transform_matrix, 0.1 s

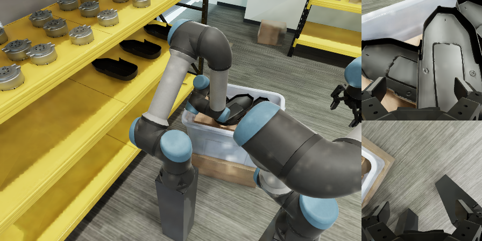R 330 -250 304, -1 1 -100, -69 -73 0, 85. L 600 286 -47, 61 -22 -76, -33 -94 1, 85. Camera -500 -37 952, 60 32 -73, 47 -88 0
right matrix: 0.728 -0.685 -0.009 0.330 -0.685 -0.728 0.012 -0.250 -0.014 -0.003 -1.000 0.304; gripper: 0.085
left matrix: 0.722 -0.333 0.607 0.600 -0.247 -0.943 -0.223 0.286 0.647 0.011 -0.763 -0.047; gripper: 0.085

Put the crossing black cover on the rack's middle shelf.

right matrix: 0.728 -0.685 -0.009 0.330 -0.685 -0.728 0.012 -0.250 -0.015 -0.003 -1.000 0.304
left matrix: 0.721 -0.333 0.607 0.605 -0.243 -0.943 -0.228 0.284 0.649 0.017 -0.761 -0.057; gripper: 0.045
